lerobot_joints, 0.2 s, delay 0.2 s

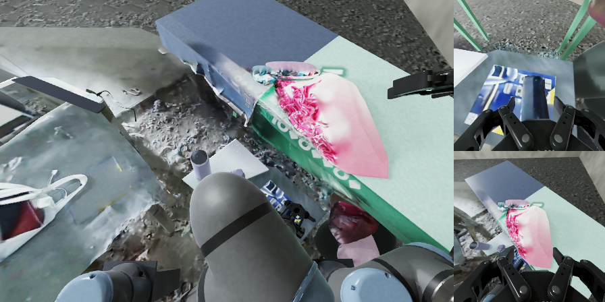R joints -71 -52 -112 -77 81 16, 370 -363 593, 50 1 -87, 1 -100 -1, 87. L joints -149 -141 -124 23 102 -20, 237 -233 31, 42 -30 -86, -58 -81 0, 88. Camera 73 9 917, 46 -1 -89, -1 -100 0
{"right_j1.pos": -71.4, "right_j2.pos": -52.3, "right_j3.pos": -111.8, "right_j4.pos": -77.4, "right_j5.pos": 81.5, "right_j6.pos": 15.6, "right_grip.pos": 100, "left_j1.pos": -148.6, "left_j2.pos": -140.9, "left_j3.pos": -123.5, "left_j4.pos": 23.0, "left_j5.pos": 101.5, "left_j6.pos": -20.5, "left_grip.pos": 100}

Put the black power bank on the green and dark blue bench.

{"right_j1.pos": -71.4, "right_j2.pos": -52.3, "right_j3.pos": -111.8, "right_j4.pos": -77.4, "right_j5.pos": 81.5, "right_j6.pos": 15.6, "right_grip.pos": 100, "left_j1.pos": -148.6, "left_j2.pos": -141.5, "left_j3.pos": -123.3, "left_j4.pos": 23.5, "left_j5.pos": 101.6, "left_j6.pos": -20.5, "left_grip.pos": 100}
